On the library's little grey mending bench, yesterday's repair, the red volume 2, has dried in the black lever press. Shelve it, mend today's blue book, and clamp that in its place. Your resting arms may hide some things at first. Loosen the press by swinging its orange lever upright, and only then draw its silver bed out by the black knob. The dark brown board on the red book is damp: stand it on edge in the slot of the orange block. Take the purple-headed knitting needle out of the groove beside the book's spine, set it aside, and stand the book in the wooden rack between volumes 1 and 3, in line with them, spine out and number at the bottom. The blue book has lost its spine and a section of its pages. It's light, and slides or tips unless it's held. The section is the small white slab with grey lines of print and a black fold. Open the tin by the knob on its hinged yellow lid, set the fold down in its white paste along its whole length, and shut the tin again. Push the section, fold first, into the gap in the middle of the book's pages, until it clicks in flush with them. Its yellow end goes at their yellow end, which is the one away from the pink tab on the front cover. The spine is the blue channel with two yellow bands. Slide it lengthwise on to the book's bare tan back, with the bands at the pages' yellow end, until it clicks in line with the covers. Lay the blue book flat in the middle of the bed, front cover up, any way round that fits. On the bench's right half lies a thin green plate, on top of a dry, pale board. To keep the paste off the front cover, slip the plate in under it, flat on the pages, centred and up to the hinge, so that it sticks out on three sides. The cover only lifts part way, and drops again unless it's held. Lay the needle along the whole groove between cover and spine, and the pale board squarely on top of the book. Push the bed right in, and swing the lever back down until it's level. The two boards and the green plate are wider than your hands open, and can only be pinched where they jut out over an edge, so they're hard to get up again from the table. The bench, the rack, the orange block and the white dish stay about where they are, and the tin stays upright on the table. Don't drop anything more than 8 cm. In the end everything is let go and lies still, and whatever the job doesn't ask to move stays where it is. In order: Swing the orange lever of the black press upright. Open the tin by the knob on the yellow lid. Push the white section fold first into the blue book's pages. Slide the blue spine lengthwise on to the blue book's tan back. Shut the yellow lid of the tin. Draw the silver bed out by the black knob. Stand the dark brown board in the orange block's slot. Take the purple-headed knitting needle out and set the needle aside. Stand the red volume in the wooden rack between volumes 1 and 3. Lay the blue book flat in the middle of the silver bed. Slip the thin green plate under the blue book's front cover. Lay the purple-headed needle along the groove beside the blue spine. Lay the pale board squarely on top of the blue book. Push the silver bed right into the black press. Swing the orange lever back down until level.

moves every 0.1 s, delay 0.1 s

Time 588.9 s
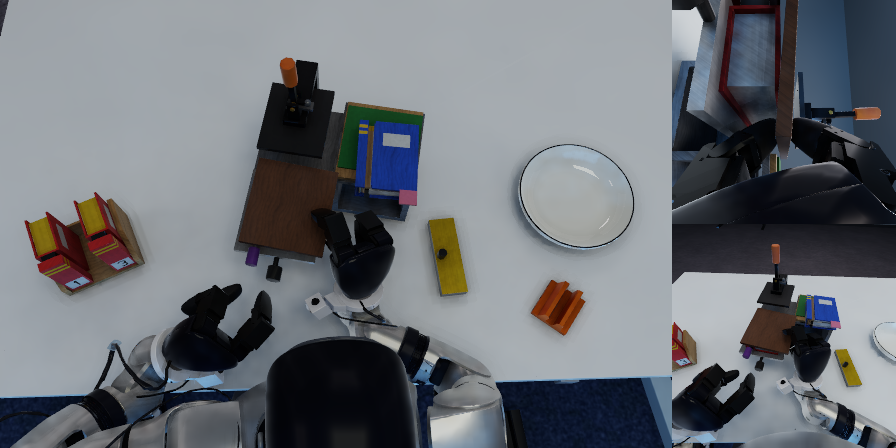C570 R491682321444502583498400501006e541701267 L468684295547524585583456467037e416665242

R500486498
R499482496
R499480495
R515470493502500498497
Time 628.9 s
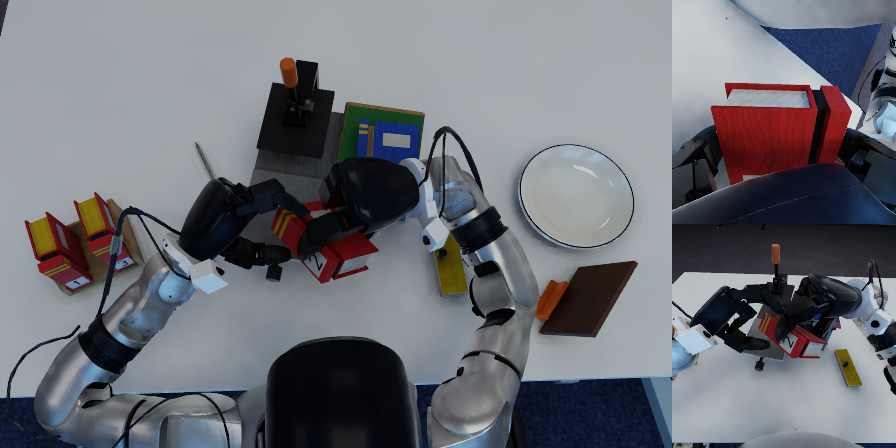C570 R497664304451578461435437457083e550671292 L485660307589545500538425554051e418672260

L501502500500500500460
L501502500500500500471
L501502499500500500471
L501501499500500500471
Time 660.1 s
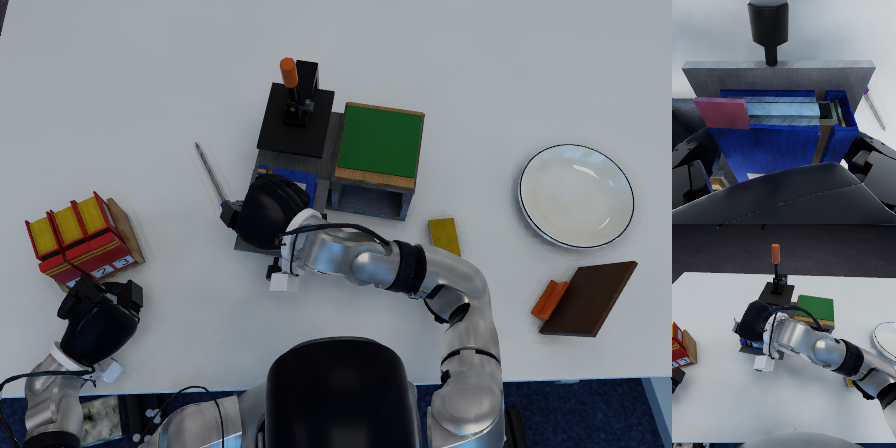C570 R480686321510592539402504517091e536677294 L411700302460545580590502544000e421668227

R499488496
R498480492
R497474489
R511468501500499503500
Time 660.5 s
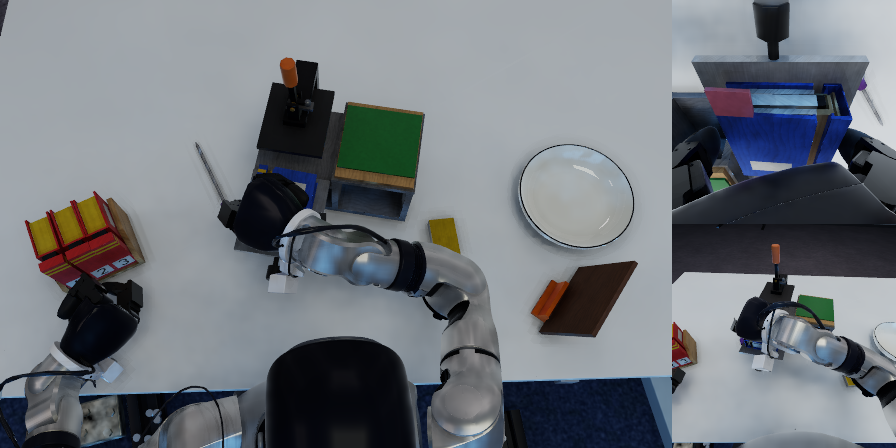C570 R479681320511591540402505517091e536675295 L411700302460545580590502544000e421668227

R525464514500499505500
R533469522500497505496
R529475521499495506500
R527481520499495505500
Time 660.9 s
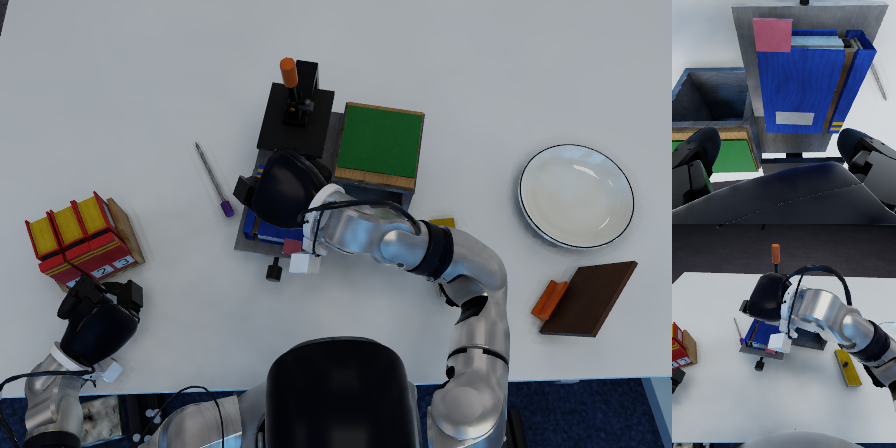C570 R488671325507591541401501516091e541669296 L411700302460545580590502544000e421668227

R528485521500494504490
R530488522500494503491
R530490522500495502493
R529495522500495501488
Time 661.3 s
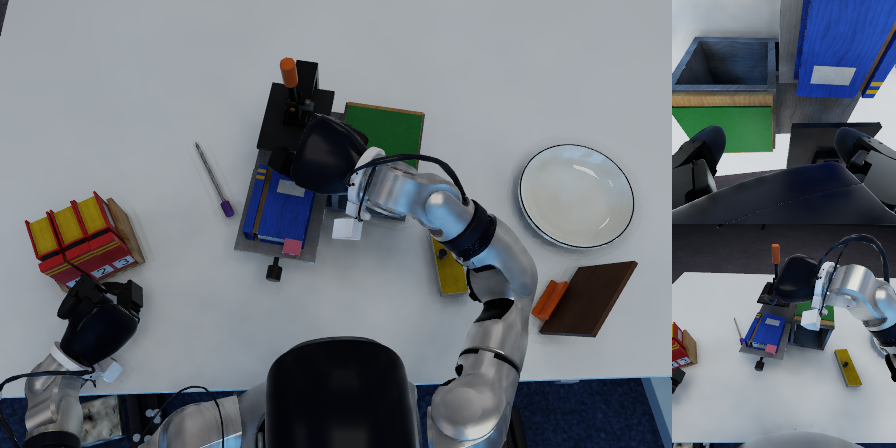C570 R498667334503591541401498511084e549664295 L411700302460545580590502544000e421668227

R531500523500496500490
R530503522499496500493
R520502514
R517506511
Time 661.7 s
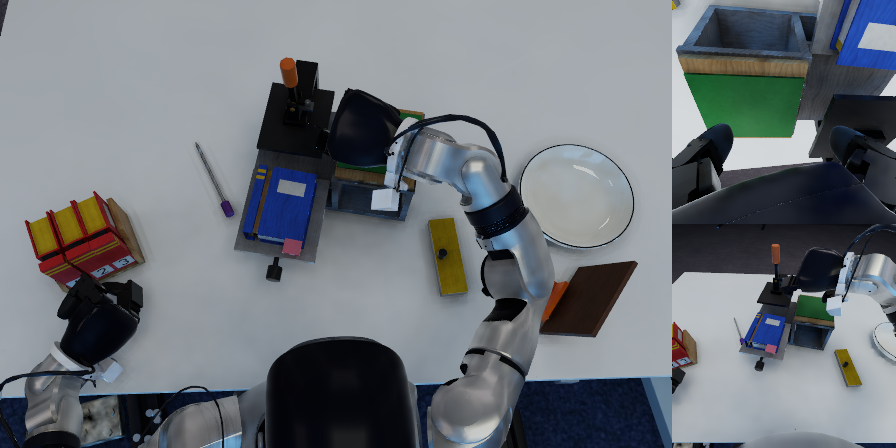C570 R507667342501591541400498507075e552660294 L411700302460545580590502544000e421668227

R515508510500500499500
R516508512
R514506510501501498500
R512504508
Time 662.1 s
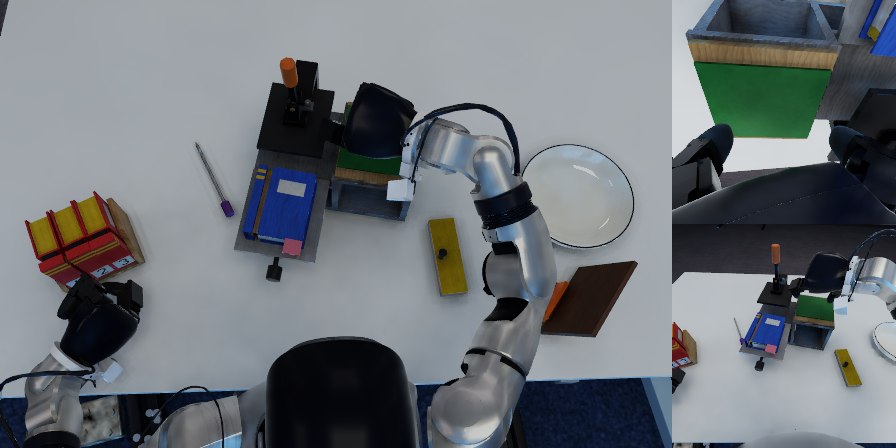C570 R512671346502592540400499506075e552659294 L411700302460545580590502544000e421668227

R507501504
R505501503
R505502503500500499500
R506503504
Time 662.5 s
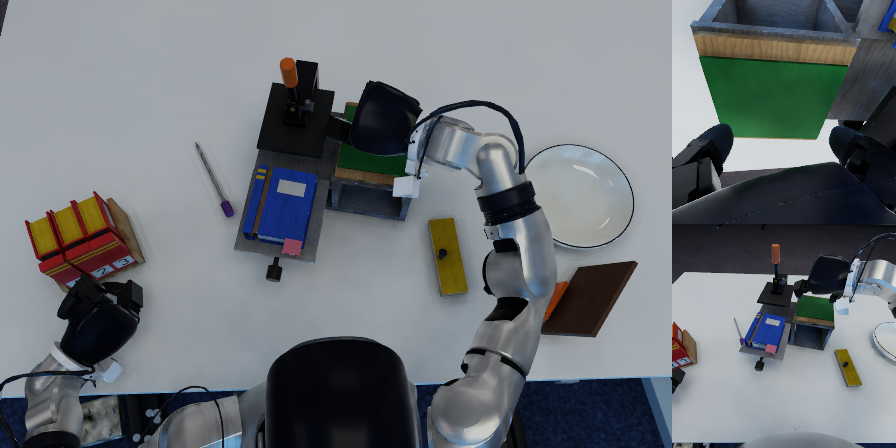C570 R514672348503591540400501507075e552659294 L411700302460545580590502544000e421668227

R506504504
R504504503
R502502502
hold
